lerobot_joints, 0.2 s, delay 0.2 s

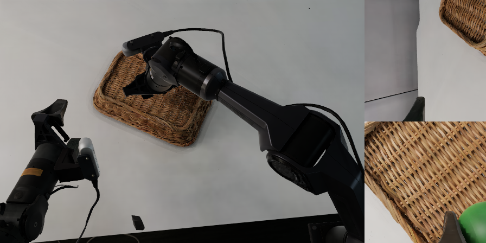R joints 46 135 -118 -3 60 27, 386 73 113, 19 19 -96, 34 -93 -12, 43. L joints -13 59 -14 -8 -10 93, 279 250 200, 84 -17 -52, -53 1 -85, 99. Camera 86 34 834, 27 -2 -96, -9 -100 0
{"right_j1.pos": 46.2, "right_j2.pos": 135.1, "right_j3.pos": -117.6, "right_j4.pos": -3.0, "right_j5.pos": 60.3, "right_j6.pos": 26.8, "right_grip.pos": 43, "left_j1.pos": -13.0, "left_j2.pos": 59.0, "left_j3.pos": -13.9, "left_j4.pos": -8.3, "left_j5.pos": -10.1, "left_j6.pos": 92.5, "left_grip.pos": 99}

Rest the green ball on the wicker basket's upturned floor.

{"right_j1.pos": 46.0, "right_j2.pos": 137.2, "right_j3.pos": -117.1, "right_j4.pos": -3.4, "right_j5.pos": 57.2, "right_j6.pos": 26.7, "right_grip.pos": 0, "left_j1.pos": -13.0, "left_j2.pos": 59.0, "left_j3.pos": -13.9, "left_j4.pos": -8.3, "left_j5.pos": -10.2, "left_j6.pos": 92.5, "left_grip.pos": 100}
